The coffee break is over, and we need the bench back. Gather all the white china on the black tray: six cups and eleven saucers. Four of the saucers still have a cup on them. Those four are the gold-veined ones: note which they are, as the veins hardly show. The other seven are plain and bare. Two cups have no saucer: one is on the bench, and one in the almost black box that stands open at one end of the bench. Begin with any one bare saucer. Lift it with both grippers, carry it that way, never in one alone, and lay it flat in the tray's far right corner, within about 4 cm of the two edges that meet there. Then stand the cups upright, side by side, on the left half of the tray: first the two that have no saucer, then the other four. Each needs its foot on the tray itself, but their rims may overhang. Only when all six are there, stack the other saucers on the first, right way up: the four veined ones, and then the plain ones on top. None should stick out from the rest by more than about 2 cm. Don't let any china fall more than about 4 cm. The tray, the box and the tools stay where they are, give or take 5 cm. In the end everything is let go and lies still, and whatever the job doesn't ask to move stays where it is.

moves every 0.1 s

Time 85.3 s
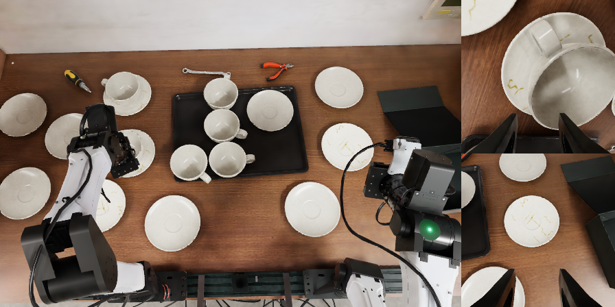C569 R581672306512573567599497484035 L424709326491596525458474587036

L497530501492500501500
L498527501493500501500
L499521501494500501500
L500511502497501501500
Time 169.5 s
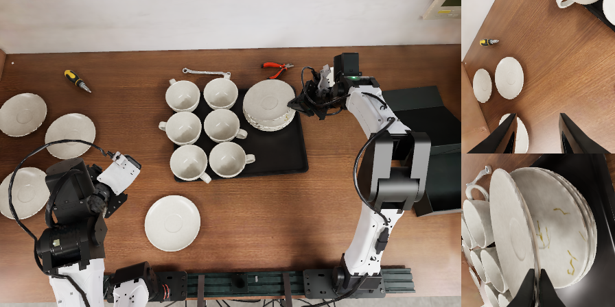C569 R539707366436571529565570472004 L426672305482574564566557452036

R502501501
R501502500
R501502500
R501502499
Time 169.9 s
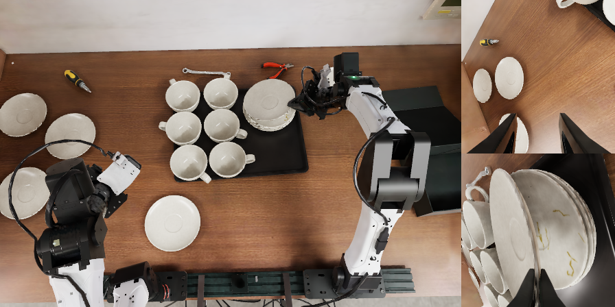C569 R540707366436571529566570472004 L426672305482574564566557452036

hold
hold
R501501499500500500540
R501501499500500500540
R501501499500500500534
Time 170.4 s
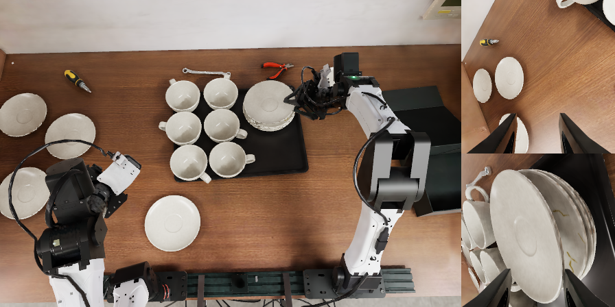C569 R540707366436571529566570472045 L426672305482574564566557452036

R501501499500500500511
R501501499500500500505
hold
hold
